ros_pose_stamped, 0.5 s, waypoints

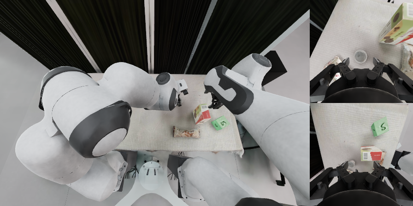R 398 -287 217, -2 12 -99, -99 -17 0, 85. L 449 -136 88, 14 -38 -91, -94 -35 1, 80. Camera 96 4 849, 37 2 -93, 9 -100 1
right_pose: {position: {x: 0.3980, y: -0.2869, z: 0.2168}, orientation: {x: -0.762, y: 0.644, z: 0.047, w: 0.038}}
right_gripper: {position: 0.0849}
left_pose: {position: {x: 0.4491, y: -0.1360, z: 0.0885}, orientation: {x: 0.805, y: -0.556, z: 0.170, w: 0.121}}
left_gripper: {position: 0.0797}

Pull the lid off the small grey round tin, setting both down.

right_pose: {position: {x: 0.4758, y: -0.2597, z: 0.1968}, orientation: {x: -0.774, y: 0.598, z: 0.170, w: 0.116}}
right_gripper: {position: 0.0850}
left_pose: {position: {x: 0.4578, y: -0.1432, z: 0.0445}, orientation: {x: 0.799, y: -0.561, z: 0.175, w: 0.127}}
